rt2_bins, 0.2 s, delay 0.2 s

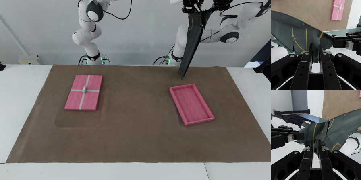R 247 335 544, -7 76 -64, 5 -64 -77, 11. L 243 404 544, 6 -64 -77, 7 -77 64, 12. Camera 1056 -56 894, -58 4 -81, 2 100 3

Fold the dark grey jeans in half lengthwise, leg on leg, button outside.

0 128 128 128 128 128 128 254 128 128 128 128 128 128 255
